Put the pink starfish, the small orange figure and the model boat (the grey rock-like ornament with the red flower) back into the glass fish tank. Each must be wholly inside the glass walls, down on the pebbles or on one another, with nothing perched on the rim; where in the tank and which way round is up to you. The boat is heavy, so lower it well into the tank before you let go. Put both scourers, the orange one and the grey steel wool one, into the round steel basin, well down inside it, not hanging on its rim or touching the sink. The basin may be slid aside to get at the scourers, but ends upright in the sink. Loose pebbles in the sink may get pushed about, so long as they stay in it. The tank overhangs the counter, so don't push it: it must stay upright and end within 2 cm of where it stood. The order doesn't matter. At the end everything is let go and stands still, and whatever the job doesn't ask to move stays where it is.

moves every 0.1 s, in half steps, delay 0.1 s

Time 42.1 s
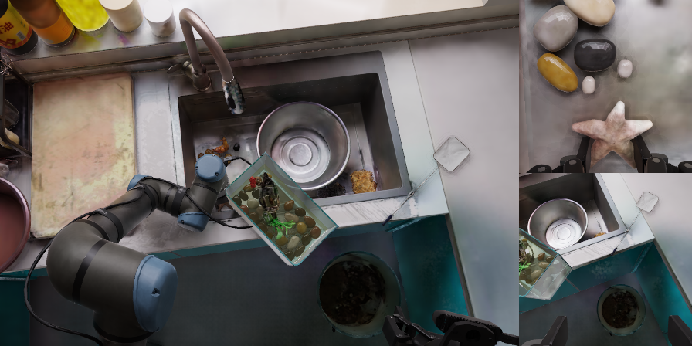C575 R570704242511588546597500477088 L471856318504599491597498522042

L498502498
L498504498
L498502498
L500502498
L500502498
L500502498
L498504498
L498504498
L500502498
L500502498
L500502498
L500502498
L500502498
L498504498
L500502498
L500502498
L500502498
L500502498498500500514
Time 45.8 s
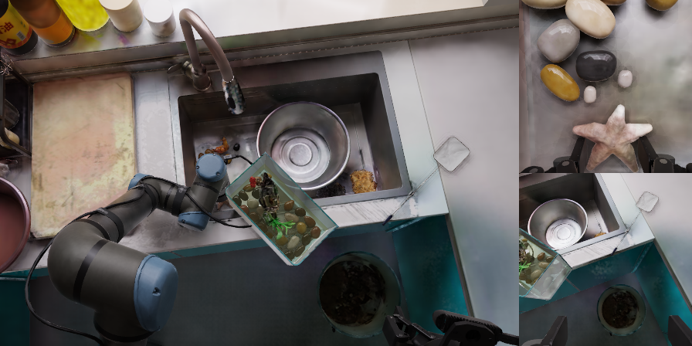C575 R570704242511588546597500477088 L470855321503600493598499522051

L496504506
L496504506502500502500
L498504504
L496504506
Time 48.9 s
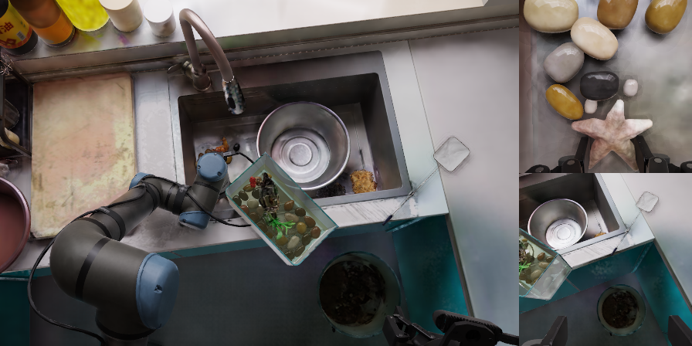C575 R570704242511588546597500477088 L469856324500600497598500522045

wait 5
L502488504498506498490
L509460512492518494490
L515420523486532491490
L517388531483540485490
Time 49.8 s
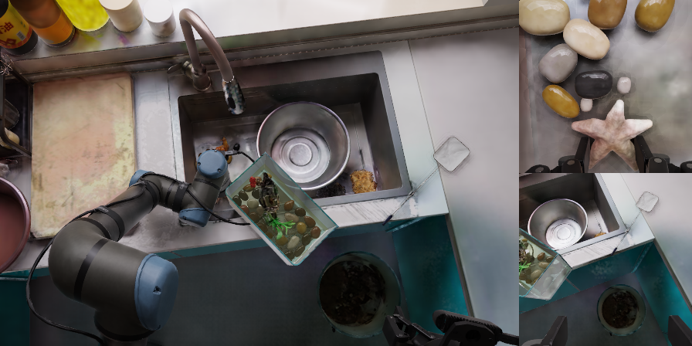C575 R570704242511588546597500477088 L471851326502600492599499513045

L515386527485538485490
L509414518489528486490
L504456510496514494490
L500484504
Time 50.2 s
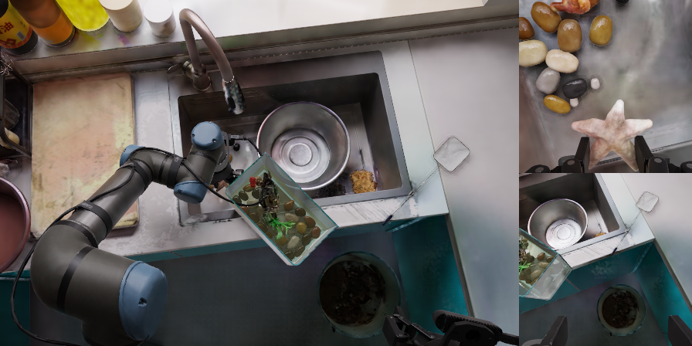C575 R570704242511588546597500477088 L473836329508598484600492495045

L500496502
L500496502
L500496502
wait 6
L496480500502502500490
L486426499504508500490
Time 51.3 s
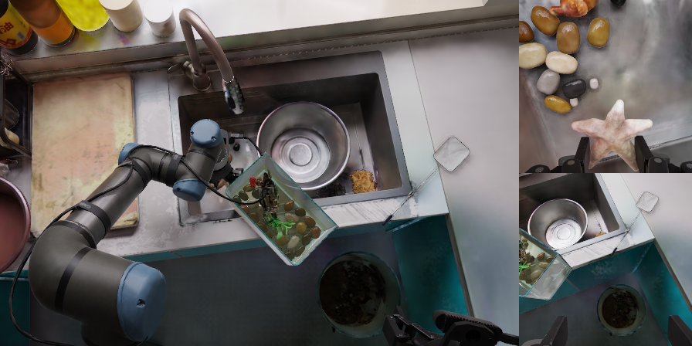C575 R570704242511588546597500477088 L473834329508598484599491494045

L470352493508516500490
L453290480512524501490
L438254459514530501490
L431246433514532503490
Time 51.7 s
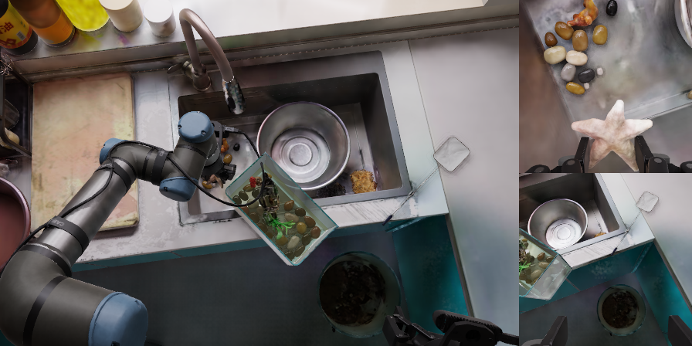C575 R570704242511588546597500477088 L467807327506599489598492482045

L426262415514530503490
L432296407514528505490
L440344417510522504490
L461404442506514502490
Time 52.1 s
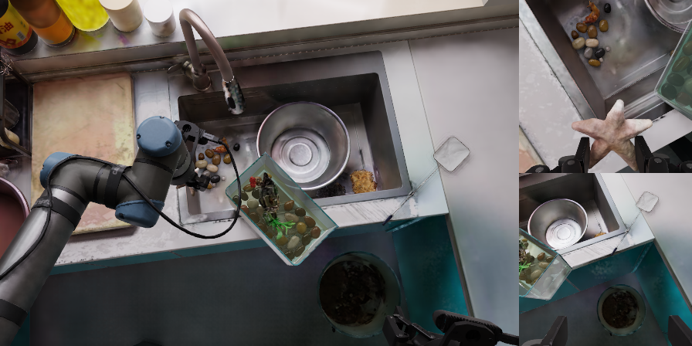C575 R570704242511588546597500477088 L453761311502600498592497462045

L481460473
L496492492
hold
hold
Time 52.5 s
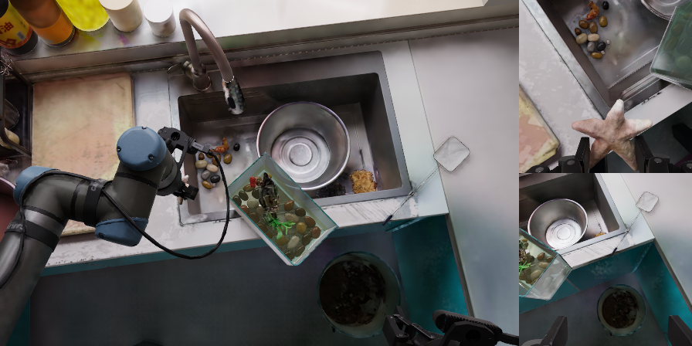C575 R570704242511588546597500477088 L451756307502600499591498460045

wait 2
L528498499502512500490
L604488491506540496490
L703474470514576489490
L777462439517600483490
L696474447511570487490
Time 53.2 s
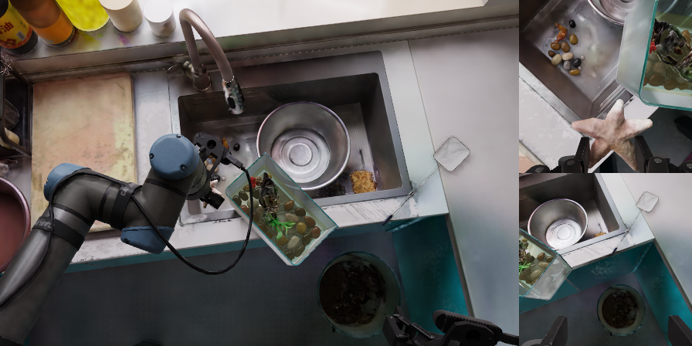C575 R570704242511588546597500477088 L480753302508600504570497428045

L691472429512570489490
L678474416512566489490
L686472407514568489490
L586488452506532494490
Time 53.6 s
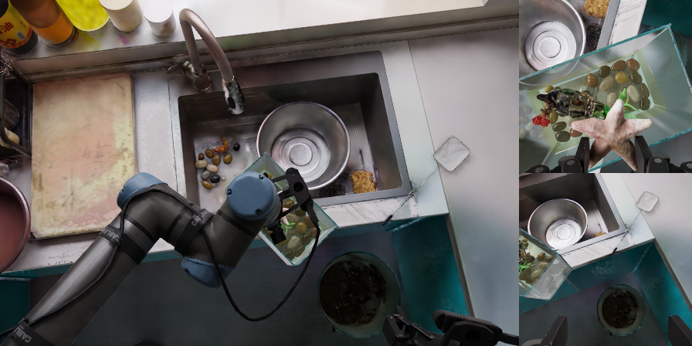C575 R570704242511588546597500477088 L514748288516598506533500406045

L523496487502510498490
hold
hold
hold
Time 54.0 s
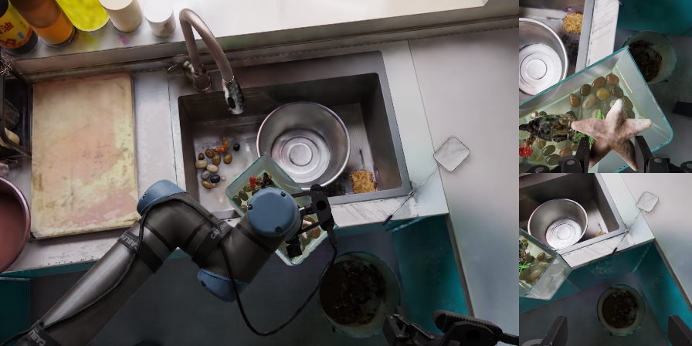C575 R570704242511588546597500477088 L517747286517598506529500404045

L506526508
L517592523
L524674533
L521724531
L511716518
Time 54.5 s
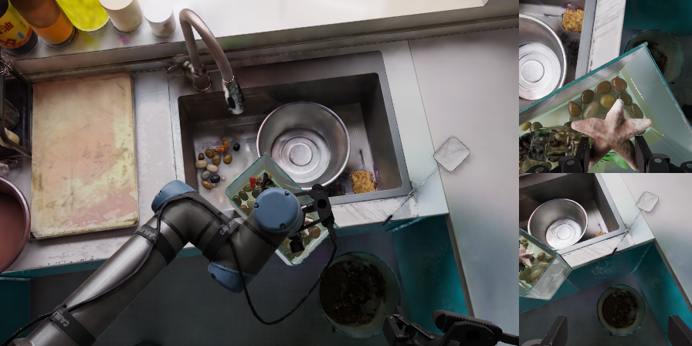C575 R570704242511588546597500477088 L520772291518598506529501404045

L502656506
L498576500
L500520500
hold
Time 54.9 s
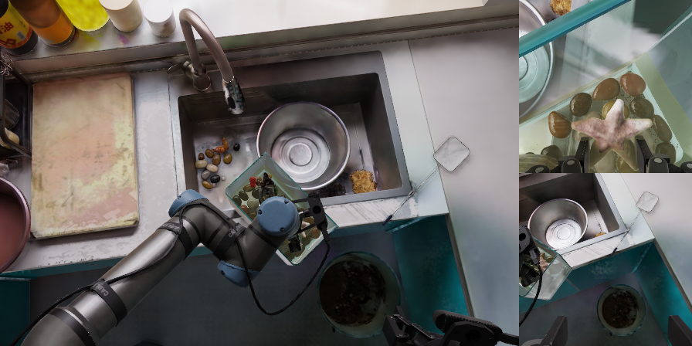C575 R570704242511588546597500477088 L521792292518598506529500404045

hold
hold
L500500500500500500514
L500500500500500500512
L500500500500500500513
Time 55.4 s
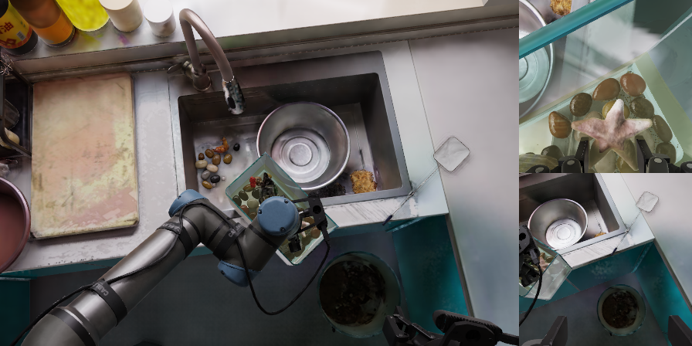C575 R570704242511588546597500477088 L521792292518598506529500404046

L500500500500500500509
hold
hold
hold
